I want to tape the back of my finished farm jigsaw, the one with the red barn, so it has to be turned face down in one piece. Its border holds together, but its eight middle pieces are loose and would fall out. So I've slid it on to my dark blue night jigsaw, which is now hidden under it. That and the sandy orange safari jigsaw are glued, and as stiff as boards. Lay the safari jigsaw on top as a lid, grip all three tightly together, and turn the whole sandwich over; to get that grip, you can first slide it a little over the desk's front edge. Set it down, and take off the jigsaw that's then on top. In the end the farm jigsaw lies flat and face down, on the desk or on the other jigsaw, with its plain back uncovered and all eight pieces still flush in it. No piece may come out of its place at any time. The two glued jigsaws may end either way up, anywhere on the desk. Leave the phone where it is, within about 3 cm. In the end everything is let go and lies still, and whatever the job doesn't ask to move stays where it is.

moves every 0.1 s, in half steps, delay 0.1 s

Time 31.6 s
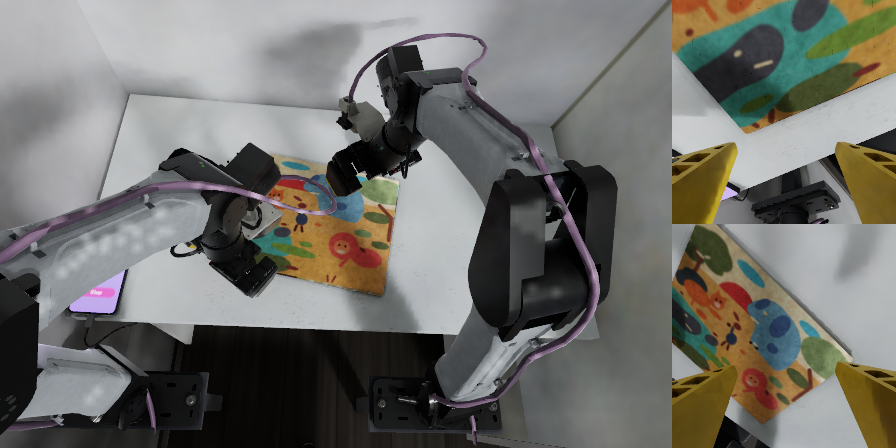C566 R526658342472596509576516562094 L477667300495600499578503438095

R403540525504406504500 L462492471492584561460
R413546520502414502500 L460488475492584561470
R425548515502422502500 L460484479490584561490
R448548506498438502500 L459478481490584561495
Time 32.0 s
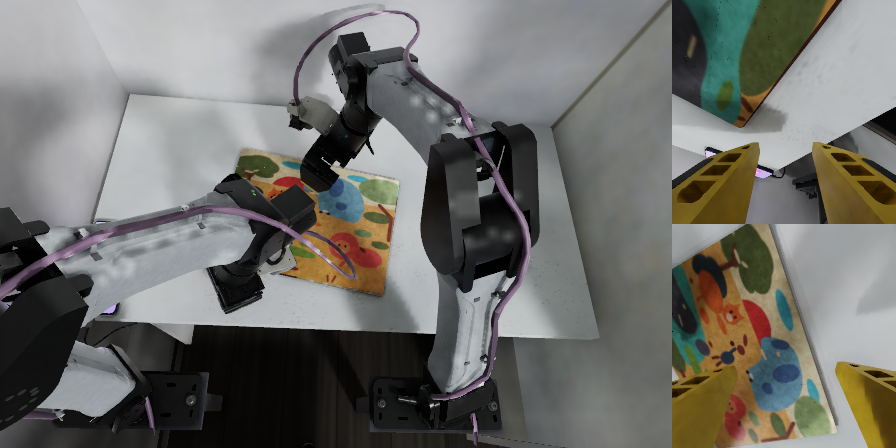C566 R511664350470595501541512590094 L474669293469595502542516411049

R466546500496452502500 L456476479488584563500
R483530491494470502500 L458472479486584563500
R491516485494482502500 L458470477485584567500
R493504480494490502500 L464466478485584567500
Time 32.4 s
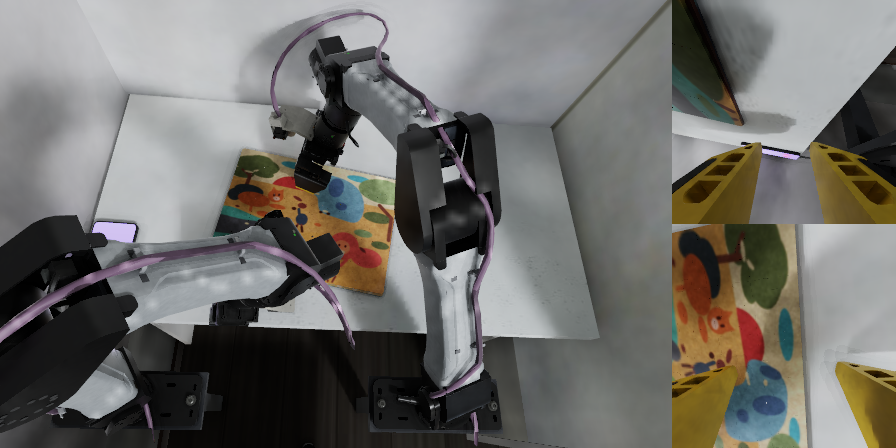C566 R506671353471596496520510597094 L472668289449585516497516401046

R491500483494494502500 L471462480485584567500
R491500483492496503500 L481458481485584567500
R491500483492498503500 L489458483485584567500
R491500483492498503500 L499460484485584567500
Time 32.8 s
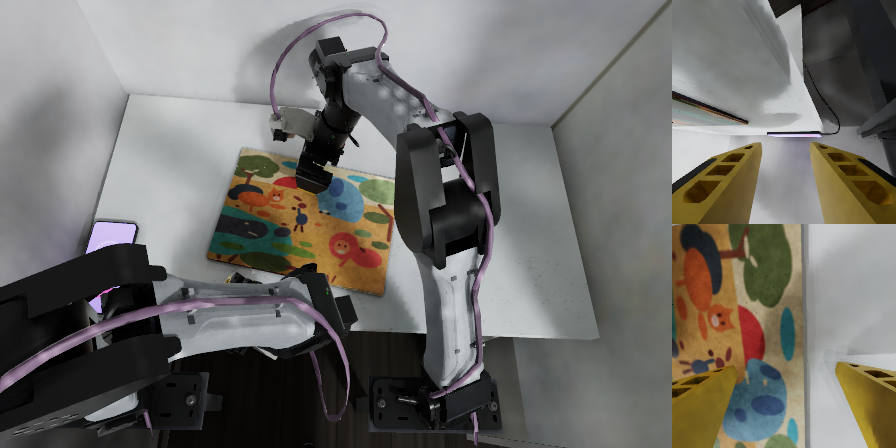C566 R506671353471596496518509598094 L472666284439571535453503412046

R493504480492498503500 L505460486485584569500
R493504480492498503500 L513462487487582571500
R493504480492498503500 L519464491489582573500
R493504480492498503500 L530466492491580577500
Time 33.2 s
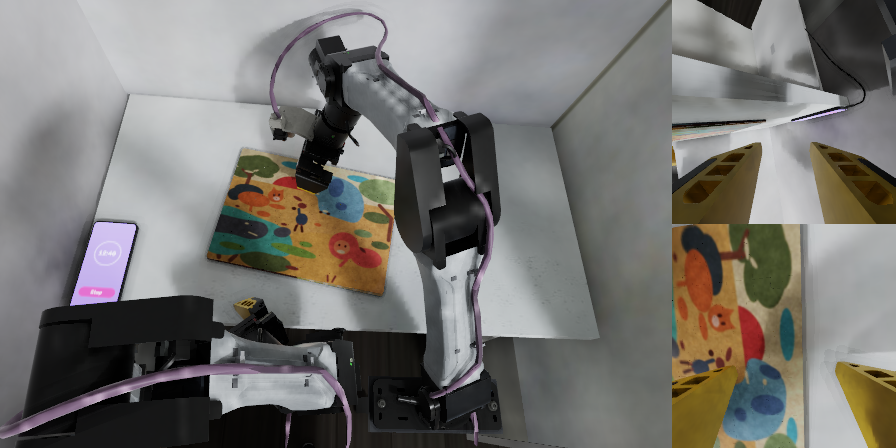C566 R506671353471596496518509598094 L475665279441557557423480440046

R493504480492498503500 L540468493493580577500
R493504480492498503500 L546472497497578578500
R495504482492500501500 L548474497500578580500
R497504486 L550478501504574586500
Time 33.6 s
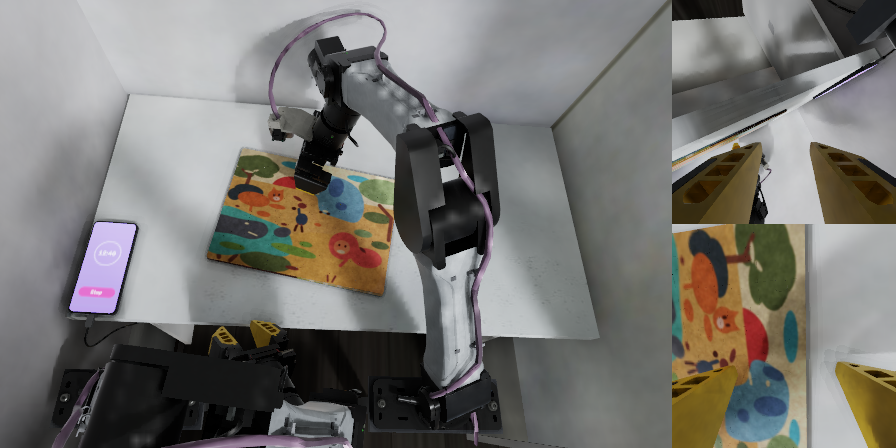C566 R506671352470595495517511598094 L481665276452543577416452474046

R499506490 L556480500506574588500
R502504494 L558486504510570592500
R502504494 L559488506512570593500
R500504494 L561494508517568597500
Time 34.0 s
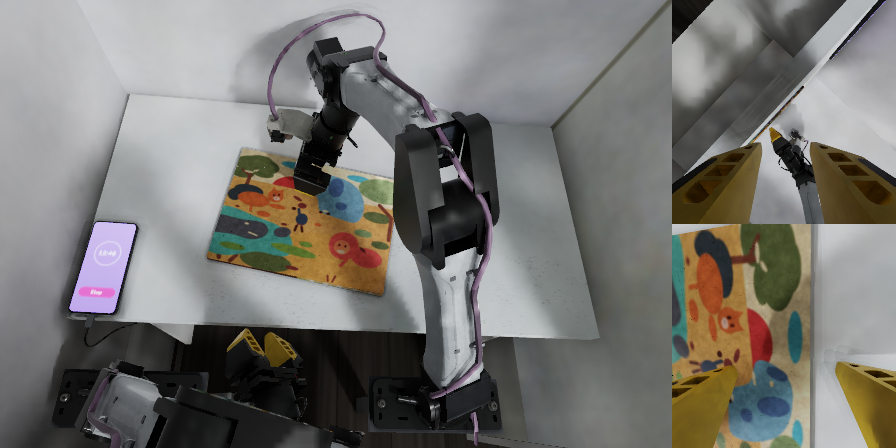C566 R505671352470595494517512598094 L489668275469527591434425500046

R500504496 L561498510519566599500
R500504496 L559504514520558593500
R500504496 L553506516520552585500
R500504496 L543506519517542571500
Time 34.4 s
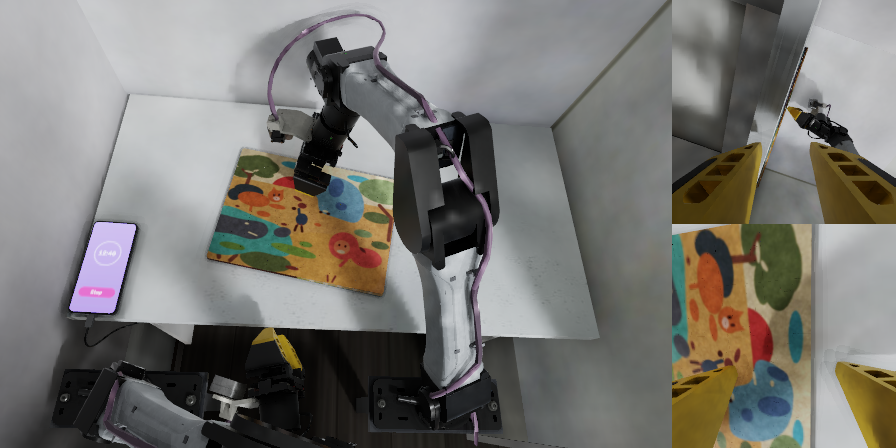C566 R505671351470595493517512598094 L496672276489511599469405508046

R500504496 L535506520514532557500
R500504496 L527498514509522539500
R500504496 L519494511506514528500
R500504496 L516488505506510522500
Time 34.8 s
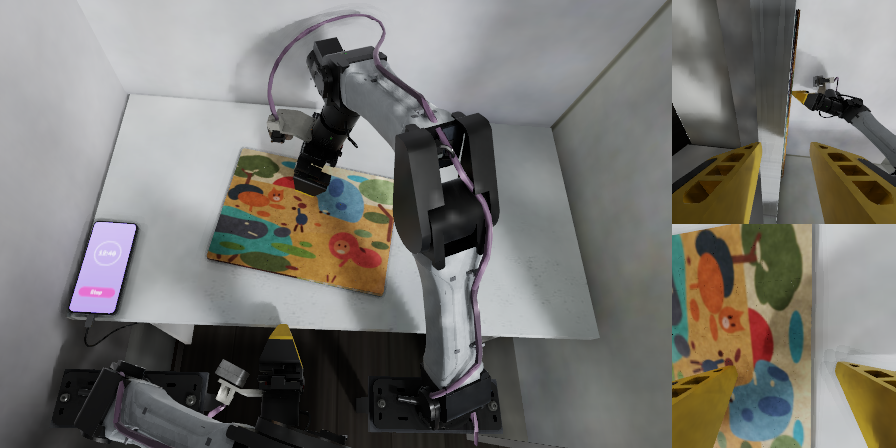C566 R505671351470595493517512598094 L499674279500505600490401505046

R500504496 L512488503505508518500
R500504496 L508488503505506518500
R500504496 L506488504505506518500
R500504496 L506488504505504518500
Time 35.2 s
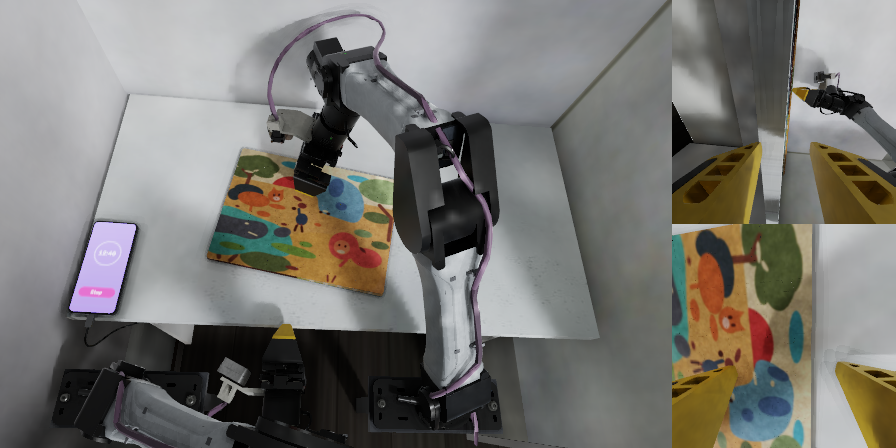C566 R505671351470595493517512598094 L500674279502505600491401505046

R500504498 L506488504505504518500
R500504498 L506488504505504518500
R500504498 L504488504505504518500
R500504498 L504488504505504518500
L504488504503504518500
L504486502503504516500
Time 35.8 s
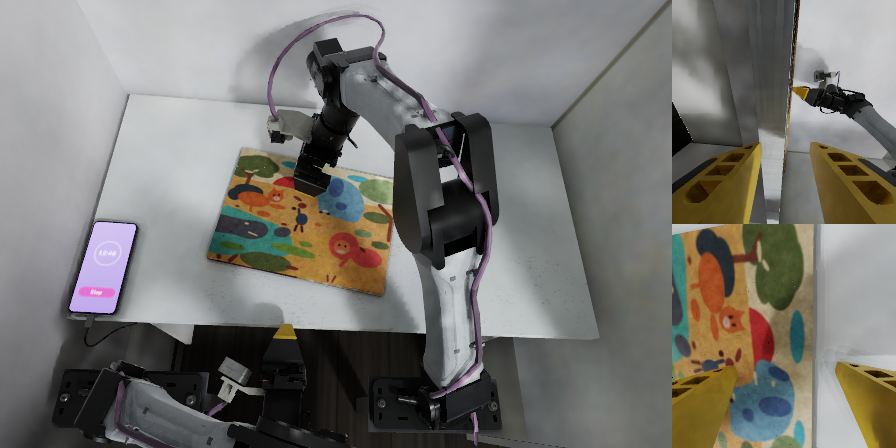C566 R505671351470595493517513598094 L501675279503505600492400505046

L502486502503502516500
L504488502503502512500
L504488502503502512500
L502486502503502512500
